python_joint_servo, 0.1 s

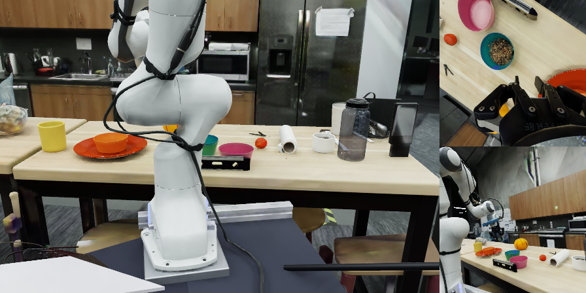R joints 5 -16 0 -147 -20 132 4, 429 -3 146, 4 -24 -97, -25 94 -24, 40. Camera -806 75 443, 93 -20 -32, -21 -98 0
arm.servo_j([0.085, -0.271, 0.004, -2.567, -0.349, 2.304, 0.075])
arm.gripper.move(0.040)

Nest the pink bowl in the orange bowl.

arm.servo_j([-0.138, -0.412, -0.053, -2.802, -0.429, 2.448, 0.019])
arm.gripper.move(0.039)
